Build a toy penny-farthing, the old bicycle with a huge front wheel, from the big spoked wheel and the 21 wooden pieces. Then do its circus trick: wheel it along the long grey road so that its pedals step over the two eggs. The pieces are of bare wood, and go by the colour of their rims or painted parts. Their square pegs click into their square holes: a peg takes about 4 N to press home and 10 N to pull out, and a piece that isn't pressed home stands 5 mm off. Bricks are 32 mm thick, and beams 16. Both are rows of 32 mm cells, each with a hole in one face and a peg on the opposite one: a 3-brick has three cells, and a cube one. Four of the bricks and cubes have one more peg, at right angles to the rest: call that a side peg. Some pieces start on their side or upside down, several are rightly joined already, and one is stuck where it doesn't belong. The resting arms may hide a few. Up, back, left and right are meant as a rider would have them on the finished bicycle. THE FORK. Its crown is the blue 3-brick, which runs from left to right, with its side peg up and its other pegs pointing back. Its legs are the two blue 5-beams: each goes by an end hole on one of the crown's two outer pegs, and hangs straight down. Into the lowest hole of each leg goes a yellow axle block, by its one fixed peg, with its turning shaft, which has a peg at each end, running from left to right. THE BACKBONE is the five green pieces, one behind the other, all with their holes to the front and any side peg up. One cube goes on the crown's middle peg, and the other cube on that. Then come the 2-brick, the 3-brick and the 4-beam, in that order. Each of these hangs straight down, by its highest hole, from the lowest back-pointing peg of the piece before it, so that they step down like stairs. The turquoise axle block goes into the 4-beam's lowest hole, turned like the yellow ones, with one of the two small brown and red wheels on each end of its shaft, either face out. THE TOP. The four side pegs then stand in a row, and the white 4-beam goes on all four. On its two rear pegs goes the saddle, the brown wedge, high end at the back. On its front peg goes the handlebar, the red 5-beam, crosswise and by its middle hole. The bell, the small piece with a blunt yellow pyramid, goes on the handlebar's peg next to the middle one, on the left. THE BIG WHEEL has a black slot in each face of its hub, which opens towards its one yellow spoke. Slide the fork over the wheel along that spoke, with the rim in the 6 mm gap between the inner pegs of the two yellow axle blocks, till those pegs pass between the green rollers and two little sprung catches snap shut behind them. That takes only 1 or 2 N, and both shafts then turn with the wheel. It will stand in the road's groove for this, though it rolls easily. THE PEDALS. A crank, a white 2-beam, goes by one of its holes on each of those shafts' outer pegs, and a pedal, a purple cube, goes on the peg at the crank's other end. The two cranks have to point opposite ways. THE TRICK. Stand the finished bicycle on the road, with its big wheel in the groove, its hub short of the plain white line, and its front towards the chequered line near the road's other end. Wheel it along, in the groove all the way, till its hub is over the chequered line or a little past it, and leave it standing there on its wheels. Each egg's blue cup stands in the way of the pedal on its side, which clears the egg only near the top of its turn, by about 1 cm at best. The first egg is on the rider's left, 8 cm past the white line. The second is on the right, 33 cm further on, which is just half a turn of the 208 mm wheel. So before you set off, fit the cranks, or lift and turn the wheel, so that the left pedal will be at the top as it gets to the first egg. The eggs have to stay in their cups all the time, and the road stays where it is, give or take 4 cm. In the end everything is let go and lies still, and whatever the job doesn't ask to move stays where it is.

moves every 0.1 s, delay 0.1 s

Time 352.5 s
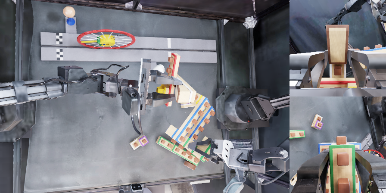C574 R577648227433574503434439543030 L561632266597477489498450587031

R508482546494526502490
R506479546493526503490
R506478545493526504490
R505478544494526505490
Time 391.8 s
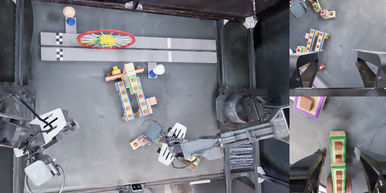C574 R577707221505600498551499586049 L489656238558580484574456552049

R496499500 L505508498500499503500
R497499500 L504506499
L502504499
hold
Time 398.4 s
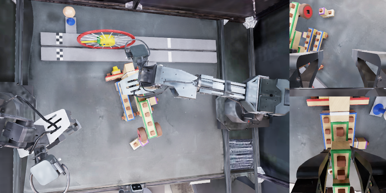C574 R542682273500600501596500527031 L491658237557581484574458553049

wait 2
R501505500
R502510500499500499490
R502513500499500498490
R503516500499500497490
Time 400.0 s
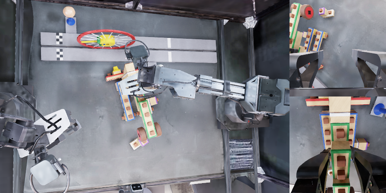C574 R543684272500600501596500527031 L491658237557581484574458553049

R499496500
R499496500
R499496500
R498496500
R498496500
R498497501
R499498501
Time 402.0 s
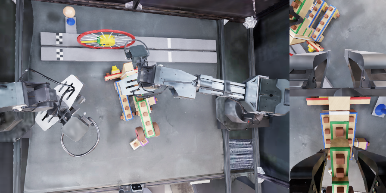C574 R542684273499600501596501527042 L496667261550586494557473578023

R504481500 L502516572488474499500
R514463498500497502508 L497516573488474497500
R524452496501495506508 L493517572488475495500
R539452492502493510500 L488517570489476494500
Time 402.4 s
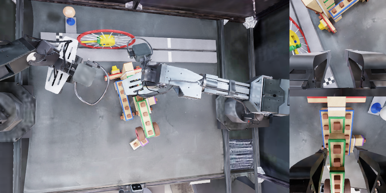C574 R544675272497600500596502529047 L495675286550587497529487595023

R551461490503491512500 L485518568490477493500
R559476489504491512500 L486517558492481492500
R564488488504491511500 L488517550494483492500
R567500487504490511500 L498515533497490494500
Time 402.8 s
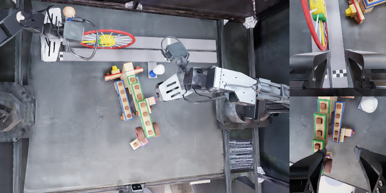C574 R562659269481598503590516540049 L489684308556583500503498600023

R567506487505490511500 L506513519500495496500
R565510488506491512500 L508505509
R563512488506492514500 L505499504
R554514490506493514500 L503496501
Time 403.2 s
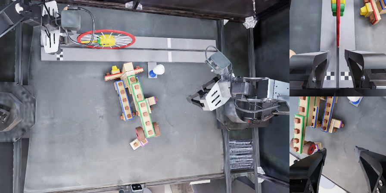C574 R583656266465594505582528550049 L488690315559581503494501600023

R546515491506494513500 L503494500
R533516493505495510500 L502495500
R525515495504496507500 L502495501
R512515497502497502500 L502495500
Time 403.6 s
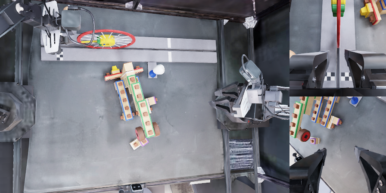C574 R602656263443582508569542559049 L489690315559581503495501600023

R504515499 L501495501
R499515500500499496500 L501496501
R498515500499500495500 L501497501
R498514500499500495500 L501498501
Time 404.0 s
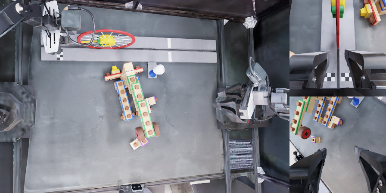C574 R604656262439579509566544561049 L489689315559580503495500600023

R498514501499500495500
R498511501499500496500
R499507500
R499504500
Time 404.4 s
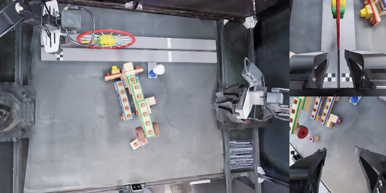C574 R604659262442581508567542561049 L489689315560580503495500600023

R500502500
hold
hold
hold
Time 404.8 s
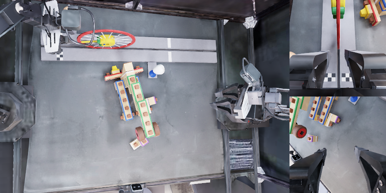C574 R604660262443582508568542561049 L489689315560580503495500600023

hold
L505508500
L511516500499499501500
L514522499
L513524497
L507517497
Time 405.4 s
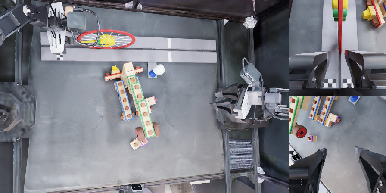C574 R604660262443582508568542561049 L492692316560580504495499600023

L502511497
L499507497
L498507496
L498505497498500501477
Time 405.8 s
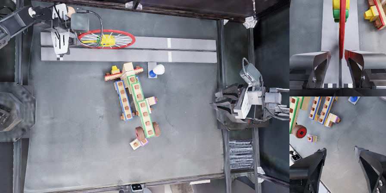C574 R604660262443582508568541561049 L495695316560580504495499600023

L499503498499500500477
L499502498499500500490
L499501499
L499501499
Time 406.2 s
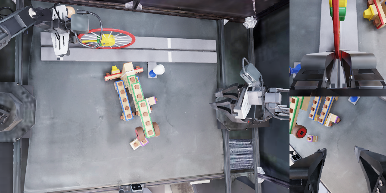C574 R604660262443582508568541561049 L494695315559580503495500600004

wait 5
L503497500500500503497
L505495500500500506497
L510490501501501510496
L514486501501502513496
L518484500500503515496
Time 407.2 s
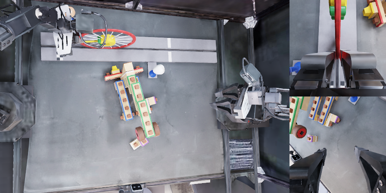C574 R604660262443582508568541561049 L495695315554584502494502600004

L520483501500503516497
L523481501501502518497
L526479501502502520496
L530477501503502522497
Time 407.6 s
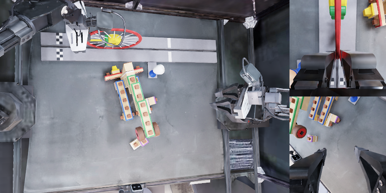C574 R604660262443582508568541561049 L501690316532595499494503600004

L532476501502502524497
L533477501502502523497
L532478500502502521497
L528481500502501517497
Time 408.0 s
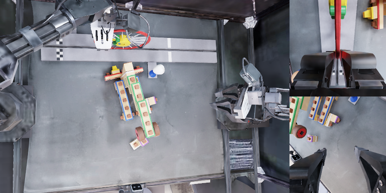C574 R604660262443582508568541561049 L511684316503600498494502600004

L525484500502501514497
L520487499502501510497
L517489499502501507497
L512493499502500503497
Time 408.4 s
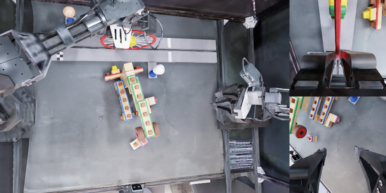C574 R604660262443582508568541561049 L517680316484599498495502600004

L509495499
L507496499
L506496499
L506496499
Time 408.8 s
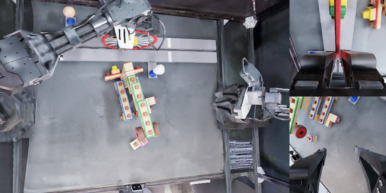C574 R604660262443582508568541561049 L518679316481598498495501600004

L506497499
L505496500
L503497500
L501497500
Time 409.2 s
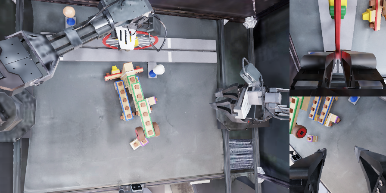C574 R604660262443582508568541561049 L520679316482598499495500600004

L500497500
L499496501
L499497500
L500497501
L500497501
L500497501
L499498501
L500498500
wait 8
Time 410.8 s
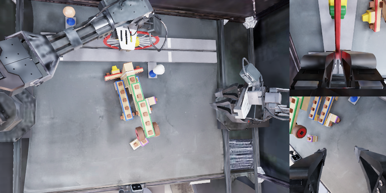C574 R604660262443582508568541561049 L520679316483599499495500600004

hold
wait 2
R491499510502498494473 L499500501499500501518
R482498520504496489473 L500500500499500501518
R468495535505492484485 L500500500500500500512
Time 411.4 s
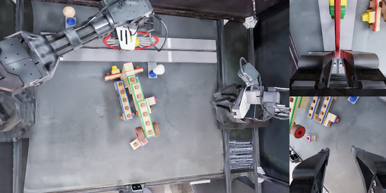C574 R602660264446584508568537563031 L520678316483598499495500600014

R459491544506488481500
R454492551505485482500 L502490500
R452491552503482485500 L504478500
R451491554502479489500 L491469490501501497530
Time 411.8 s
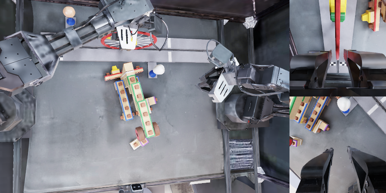C574 R588660278466594507562516577023 L520676316483599499495500600020

R451490554502477491500 L476468480502502493530
R450489553503475495500 L461475470504502487517
R450488553503474497500 L453484465506502484500
R451487552504473501500 L449491463508501481500
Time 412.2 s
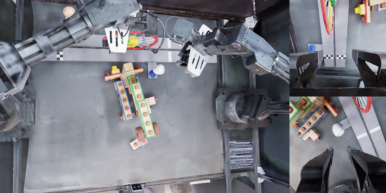C574 R572659294477597502541508591023 L513666311491600502495497600049

R454487551505473503500 L448494462509501478500
R460488544505476505500 L451496464510501475500
R465491537506479505500 L455498466511501474500
R476497523504487505500 L464502473510500477500
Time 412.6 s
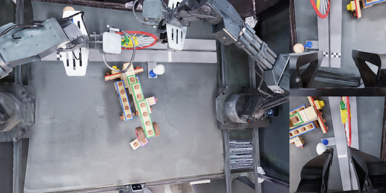C574 R553660313478598498504503600023 L493658295524595518493483598049

R485501511503494505500 L470505478509500481500
R493496503502498504500 L479508485507500486500
R497490502501499504500 L486508489505500489500
R500489500 L494510494502500495500
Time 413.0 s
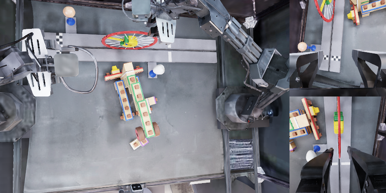C574 R547664318476597498496501600023 L482655287548582531487472595049

R501488500 L499511498
R501486500501500503500 L502512500497500503500
R501486500501500503500 L503511501497500503500
R501486500501500503500 L503511501497500504500
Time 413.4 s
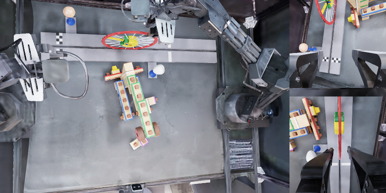C574 R547664317476597497495502600023 L481655286552579533486470594049

R501487500 L503512502498500504500
R501489500 L502509502498500503500
R500492499 L501506502
R500497499 L501503501
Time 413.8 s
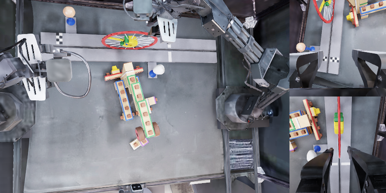C574 R547662318474597498496501600023 L482657286551580531487472595049

hold
hold
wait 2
R497509500
R495519499
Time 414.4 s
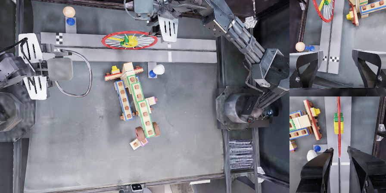C574 R548661317474597498496501600023 L482658286550581531487472595049

R495525498
R495527497
R497519497
R498512496
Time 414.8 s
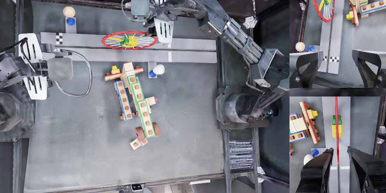C574 R546667319472596499497500600023 L482658286550581531487472595049

R499508496
R499507495
R499507495
R499507495
R499507496
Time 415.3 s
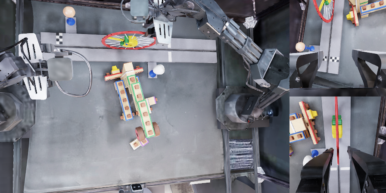C574 R546668318473596499496500600023 L482658286550581531487472595049

R500506498
R500505499500499499477
R500504501500499499477
R500502501500500499490
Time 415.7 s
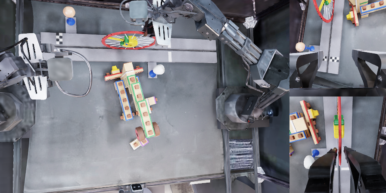C574 R546669317473596498495500600007 L482658286550581531487472595049

R500502501
R500503500
R500502500
R499502500
R499502500
R500502500
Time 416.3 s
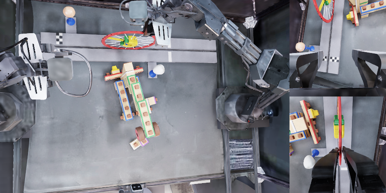C574 R546669317473596498495500600004 L482658286550581531487472595049

R501502500
R500502499
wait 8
R505502500500500503497
R510503500500500506497
R518503501499500510497
